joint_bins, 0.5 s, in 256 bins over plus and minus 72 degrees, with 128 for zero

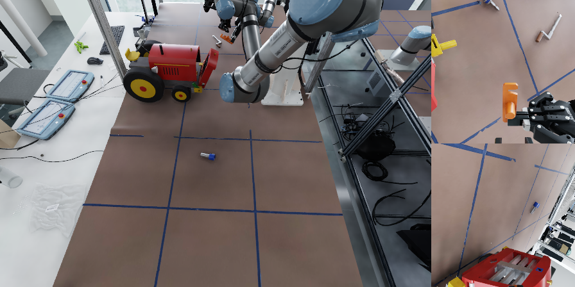R joints 16 -94 113 -2 82 -105, 317 -179 240, 38 82 -42, -30 54 79, 5. L joints -32 -154 -98 -82 -129 -53, 351 -129 345, -18 -38 -91, -39 -82 42, 27. Camera 375 1114 1009, 2 -56 -83, -100 -3 0

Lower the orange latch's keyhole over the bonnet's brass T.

128 128 128 128 128 128 0 132 127 141 114 131 125 79
